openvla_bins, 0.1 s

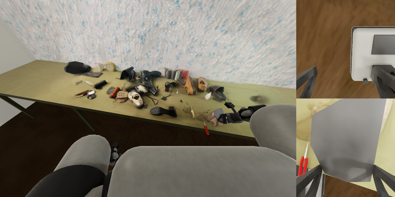R 570 163 705, -10 39 91, 99 -2 12, 79. L -231 461 690, -1 64 77, 100 1 1, 89. Base. Camera 693, 0 -70 -71

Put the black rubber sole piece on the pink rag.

128 131 131 130 128 127 209 128 128 128 128 128 128 253 128 128 128
